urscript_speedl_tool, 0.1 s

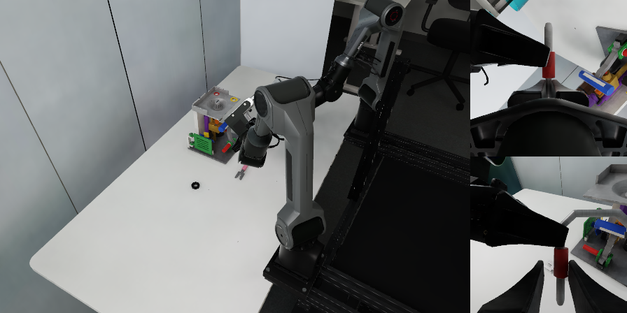R 95 687 861, -85 47 -25, -19 16 97, 27. L 57 665 856, 6 29 95, -70 69 -16, 7. Camera 851, 0 69 73, 100 0 0

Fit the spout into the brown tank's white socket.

speedl(in_tool([0.059, 0.089, -0.067, -0.30, 0.16, 0.14]), a=5) # right
rq_move(186) # right
speedl(in_tool([-0.167, -0.098, 0.091, 0.51, 0.19, 0.73]), a=5) # left
rq_move(255) # left
